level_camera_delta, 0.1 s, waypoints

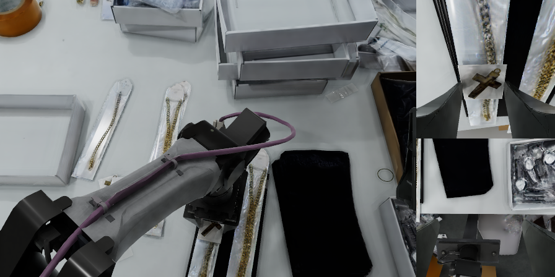R 265 400 148, 2 89 45, 100 -1 -4, 87. L 8 675 187, 4 100 5, 98 -3 -22, 43. Camera 703, 0 88 47, 100 0 0

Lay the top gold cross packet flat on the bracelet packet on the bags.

R500500500500500500500 L501490507507500500493
